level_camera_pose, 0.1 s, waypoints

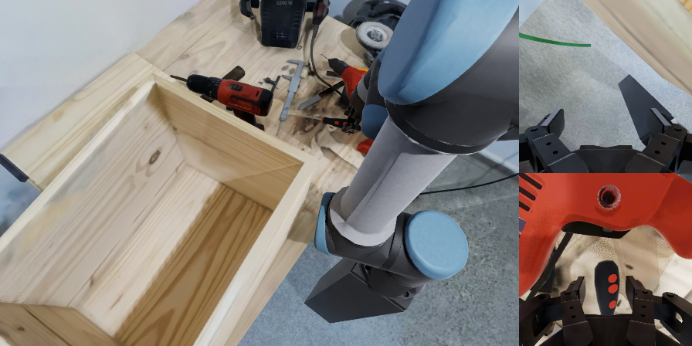R 253 769 539, -10 98 16, -22 14 -96, 44. L -317 487 -142, 1 100 -2, 98 -1 18, 85. Camera 799, 1 90 44, 100 -1 0
R563692385490598516478514404044 L421622215501600498598499518085

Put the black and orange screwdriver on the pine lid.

R563693385490598516478514403044
